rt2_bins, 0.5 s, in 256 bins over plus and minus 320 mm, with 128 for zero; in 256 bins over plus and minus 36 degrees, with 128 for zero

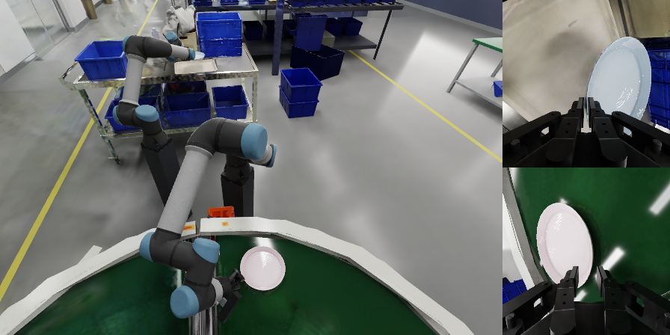R -540 -612 72, 62 -19 -76, -73 22 -65, 24. L 828 640 217, 64 9 -76, 76 8 65, 6. Camera -831 -809 976, 65 33 -69, 46 -89 1

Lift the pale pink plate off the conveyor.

0 135 121 113 128 128 128 182 138 132 102 130 129 126 255
